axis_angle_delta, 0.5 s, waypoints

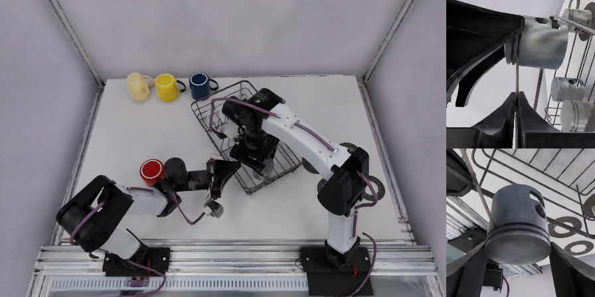R 234 -88 196, 0 -1 -100, 86 -51 0, 58. L 231 -10 187, 8 -100 0, -12 -1 -99, 2. Camera -156 7 954, 51 3 -86, 0 -100 -3

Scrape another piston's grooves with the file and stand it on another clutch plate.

right position: 0.5 0.6 -0.1; rotation: -0.01 0.01 1.00 30.1; gripper: 1.7
left position: 0.8 0.5 -0.2; rotation: 0.40 0.14 0.91 1.6; gripper: 0.0
